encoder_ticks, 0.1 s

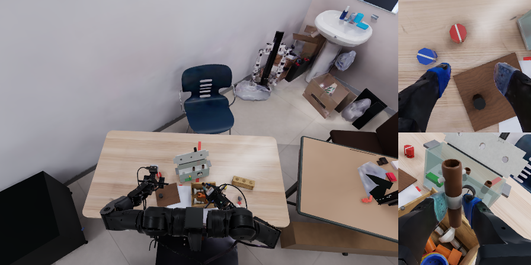R joints -5 46 -51 103 10 -13 9, 245 -29 164, 72 65 -24, 69 -66 29, 16. L joints -16 -69 53 102 -74 24 22, 292 247 115, 58 -6 -82, -8 -100 1, 47. Camera -161 -4 1321, 54 1 -84, 4 -100 1
1988,2576,1469,3225,2162,1898,2154,16,1862,1263,2647,3210,1207,2319,2299,47

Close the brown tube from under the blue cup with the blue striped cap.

1988,2576,1469,3225,2162,1898,2154,0,1884,1352,2614,3044,1157,2357,2255,48
